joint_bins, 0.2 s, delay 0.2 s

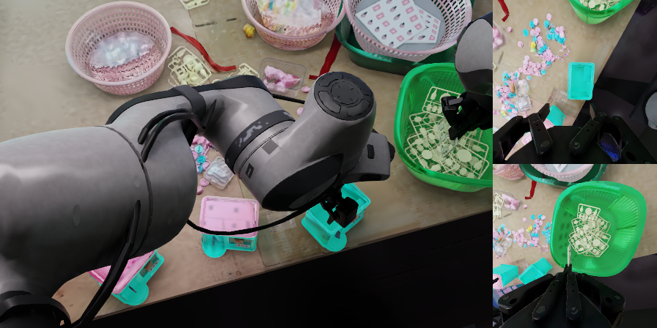R joints -18 -13 -9 -149 7 133 -14, 377 -471 183, 2 13 -99, -31 -94 -13, 3. L joints -20 25 -38 -115 21 135 -7, 340 -201 129, 1 -3 -100, -90 -44 0, 88. Camera 67 -2 955, 41 -12 -90, -27 -96 0

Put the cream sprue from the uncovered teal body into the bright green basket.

125 141 124 138 135 127 100 1 120 139 133 136 133 129 124 255
